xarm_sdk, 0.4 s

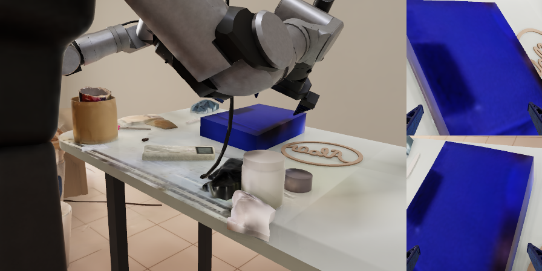R 580 -80 104, 54 58 -61, 45 -81 -37, 103. L 568 78 107, 52 -60 -61, -40 -80 44, 103. Camera -214 -641 283, 67 69 -27, 72 -69 1
right.set_servo_cartesian([580.2, -80.2, 104.0, -148.8, -44.2, 6.2])
right.set_gripper_position(846)
left.set_servo_cartesian([568.3, 78.0, 107.0, 144.0, -40.9, -1.0])
left.set_gripper_position(850)

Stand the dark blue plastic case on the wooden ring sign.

right.set_servo_cartesian([580.0, -80.1, 104.0, -148.7, -44.2, 6.2])
right.set_gripper_position(849)
left.set_servo_cartesian([568.2, 80.0, 105.0, 144.8, -41.0, -1.7])
